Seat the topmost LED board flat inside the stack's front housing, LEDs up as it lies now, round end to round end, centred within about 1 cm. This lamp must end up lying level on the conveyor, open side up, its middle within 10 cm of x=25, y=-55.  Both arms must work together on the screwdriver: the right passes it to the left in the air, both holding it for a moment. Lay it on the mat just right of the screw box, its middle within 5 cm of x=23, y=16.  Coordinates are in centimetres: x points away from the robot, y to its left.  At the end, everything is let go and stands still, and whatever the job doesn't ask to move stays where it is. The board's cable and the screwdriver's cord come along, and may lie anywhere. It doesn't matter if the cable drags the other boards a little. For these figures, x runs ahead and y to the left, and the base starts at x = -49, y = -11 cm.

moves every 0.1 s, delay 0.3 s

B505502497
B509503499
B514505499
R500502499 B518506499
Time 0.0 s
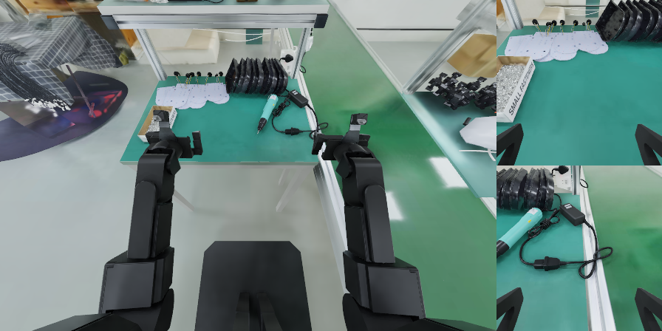C560 R565598336503537593600499497099e573608219 L446598338501539592600501498099e434608222

B519507500
B520507500
B520507500
B520507500
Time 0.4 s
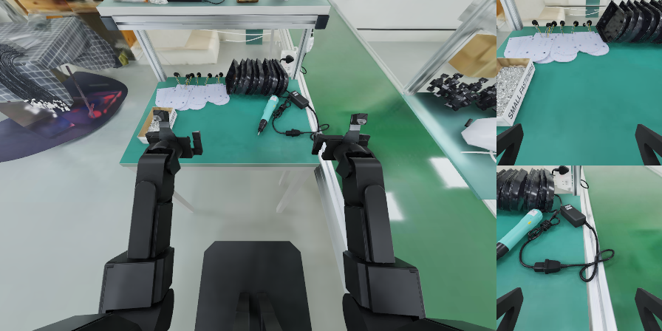C559 R567597338503537593600499498099e575606221 L448597339501539592600501499099e437606223

B519507500
B519507500
B519508500
B519508500
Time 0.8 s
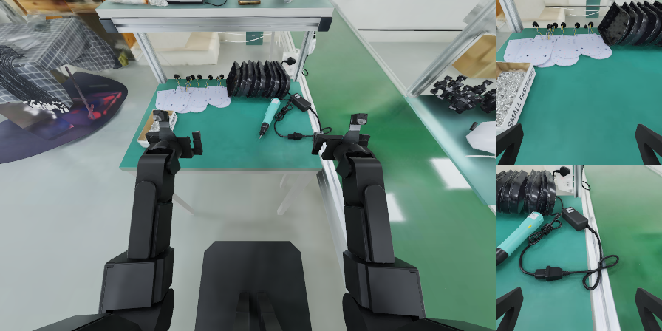C560 R568598334504537593600499496099e575607217 L449597337502539592600501497099e436607221

B520508500
B520507500
B520507500
B520507500
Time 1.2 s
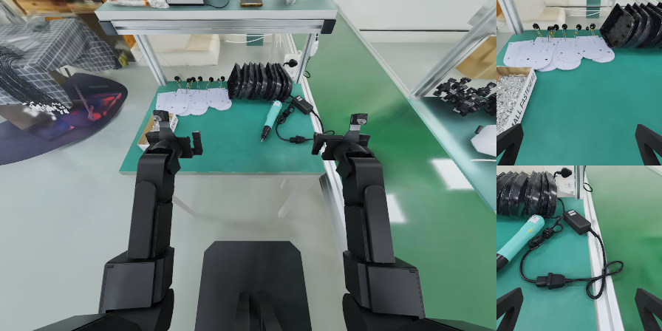C560 R570599338502537593600499498099e579608221 L451598338500539592600501500099e441608222

B519507500
B519507500
B519507500
B519507500
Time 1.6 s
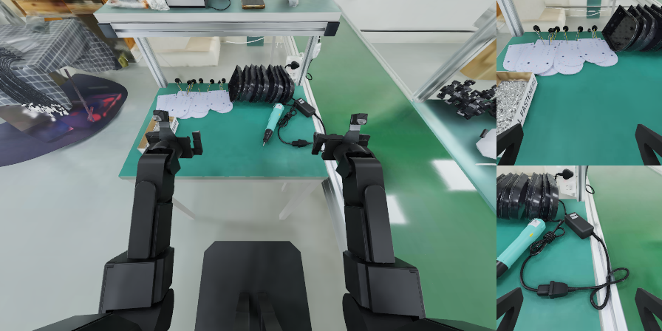C560 R568595336502537593600499498099e576605219 L449595337501539592600501499099e438605221

B519507500
B519507500
B520507500
B520507500
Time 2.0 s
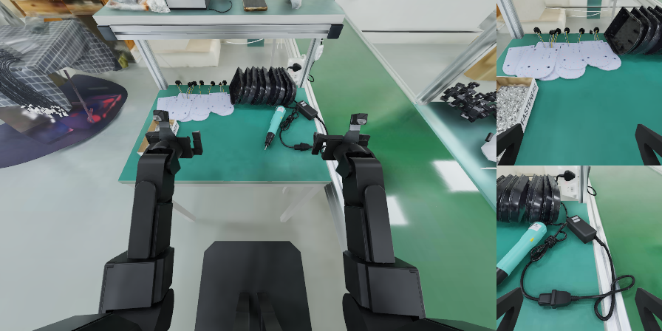C560 R566599338502537593600499498099e575608221 L447598338500539592600501500099e436608222

B520507500
B520508500
B519508500
B519508500
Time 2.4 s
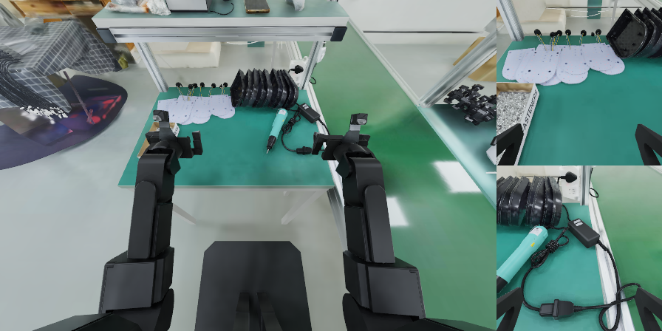C560 R568600339503537593600499497099e575609222 L449600342502539592600501498099e437609225

B519507500
B519507500
B519507500
B519507500
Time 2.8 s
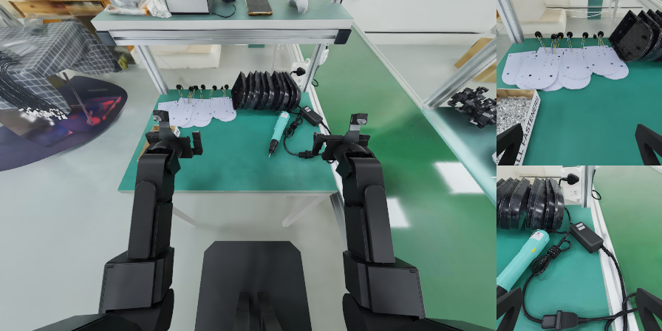C559 R570595339501537593600499499099e580604222 L451595338500539592600501500099e442604222

B520507500
B520507500
B520507500
B520507500
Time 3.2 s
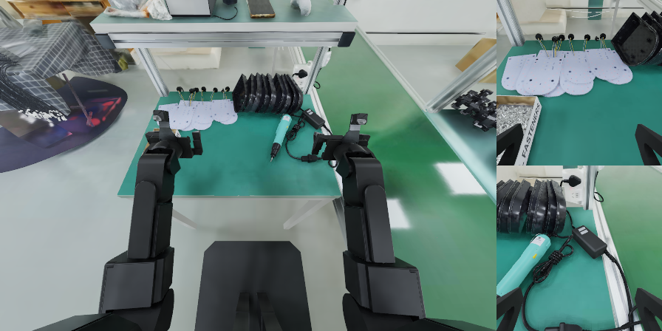C560 R568599334502537593600499498099e577608217 L449598335501539592600501499099e438608219

B519507500
B519507500
B519507500
B519507500
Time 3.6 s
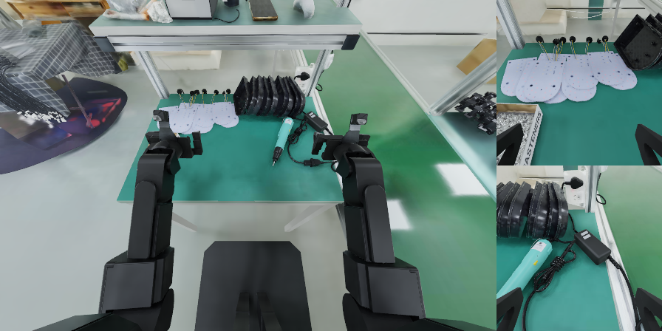C560 R566600336502537593600499498099e574609219 L447599337501539592600501499099e436609221

B519507500
B520508500
B520508500
B520508500
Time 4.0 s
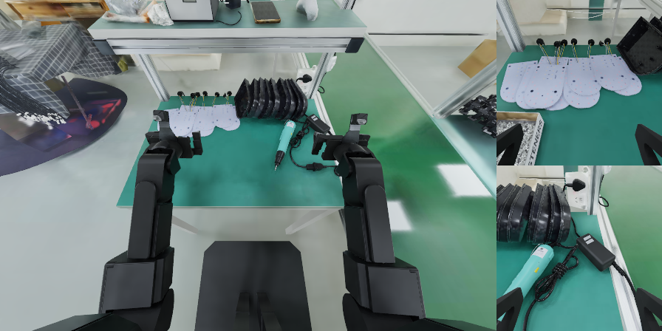C560 R566599338501537593600499499099e576609221 L447599337499539592600501501099e438609221

B520507500
B519507500
B519507500
B519507500
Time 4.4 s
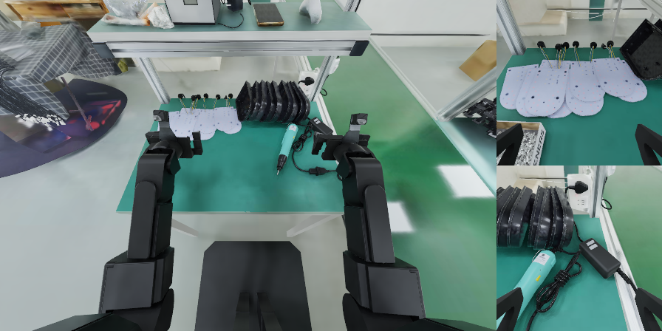C560 R564601334502537593600499498099e574611217 L445601334500539592600501499099e435611218

B519507500
B515506500
B510504500
B506502500
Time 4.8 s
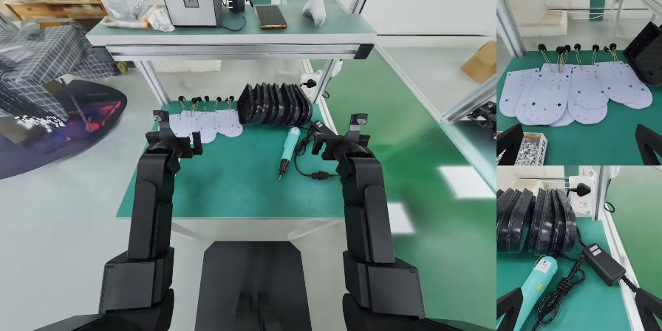C560 R565595340503537593600499497099e573605223 L446595342501539592600501498099e435604226

hold
hold
hold
hold
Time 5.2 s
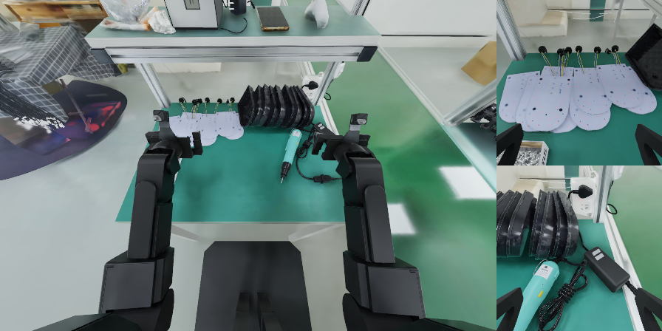C560 R565597334502537593600499498099e574606217 L446596335501539592600501499099e435606219

L502501502500500499500e500500502
L507503507500501495500e501501507
L516505515500503490500e502501515
L524506525499504485500e503501525
L531505532499505482500e504500533
L536506535498506479500e506499536
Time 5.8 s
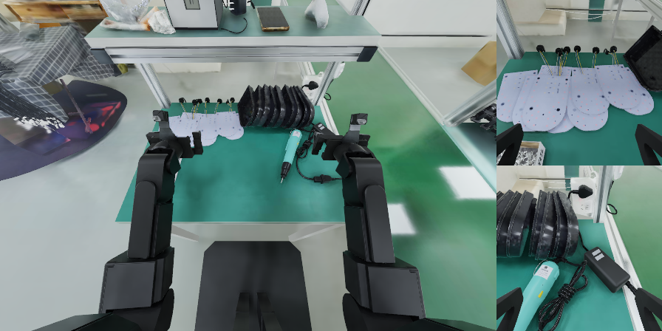C560 R565597334502537593600499498099e574606217 L448597336505539592600494498099e436606221

L541508536496506477500e508498539
L542508538495505477500e508496542
L545507538493505476500e508493544
L545507537491505477500e508491545
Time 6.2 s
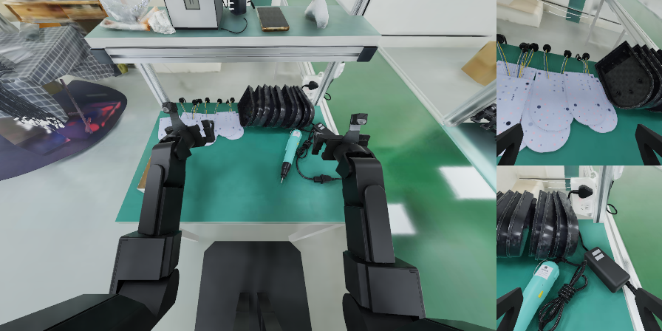C560 R565597334502537593600499498099e574606217 L461599349523537590593463492099e437605233

L544506535491505479500e509489543
L542505532491504481500e509488541
L539505528489504482500e508487538
L536505524489504485500e507486535
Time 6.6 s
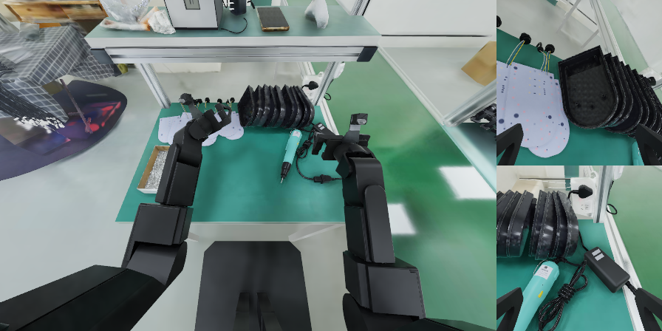C560 R565597334502537593600499498099e574606217 L477600363541534585573432492099e439602249

L530502521491503488500e506487531
L526502516492502491500e506488525
L520502512494501493500e505491519
L514501507497502496500e504494512
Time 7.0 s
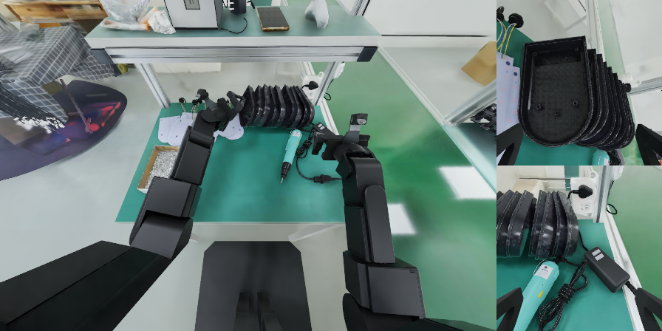C560 R565597334502537593600499498099e574606217 L490601372553534578553415501099e441597261

L508501504e503497507
L505500502
L505498502
L505497502
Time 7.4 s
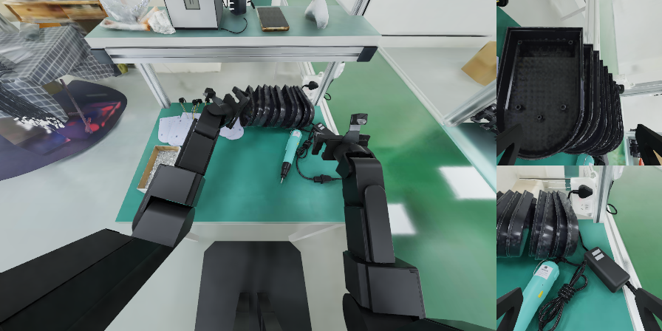C560 R565597334502537593600499498099e574606217 L494603375555535576548412505099e442595267

L505497502
L505497501
L504498500
hold
hold
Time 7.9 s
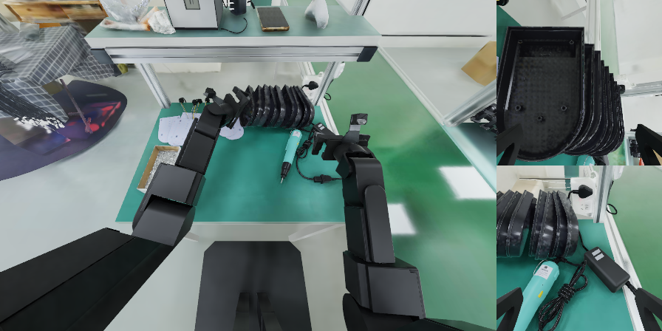C560 R565597334502537593600499498099e574606217 L495602375555535576548412505099e442594267

hold
hold
L501501505499500500460
L502501510499500500460
L504501518499500501460
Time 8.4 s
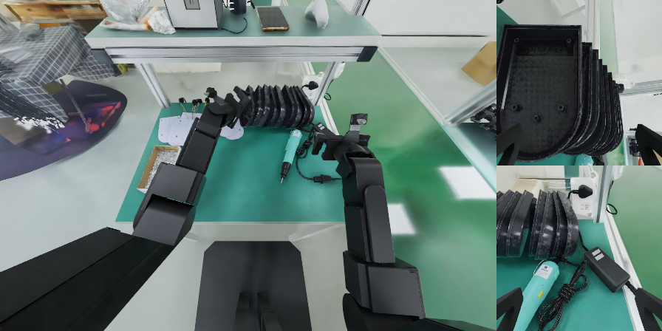C560 R565597334502537593600499498099e574606217 L495602375556535575548412505099e443594268

L505503522499500501460
L504506524499500501466
L503508521498499501482
L501510514497499501500
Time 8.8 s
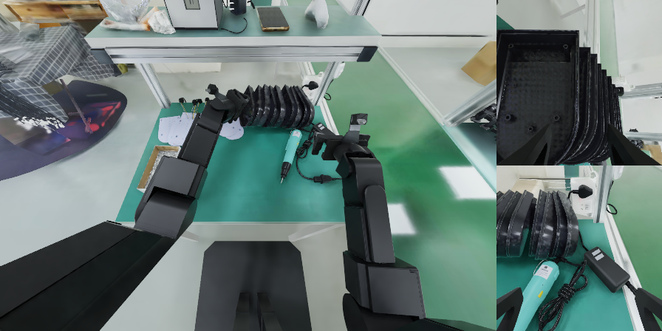C560 R565597334502537593600499498099e574606217 L497601381556535575548413505033e444591273

L503508510
L504507509
L504506508e499491511
L502505505e497493508
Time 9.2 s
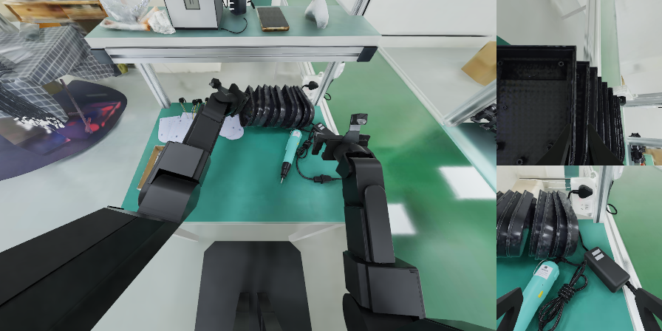C560 R565597334502537593600499498099e574606217 L498602388556536575549413506014e446586280

L499507503499500503500
L498507504
L499506503
L500506503
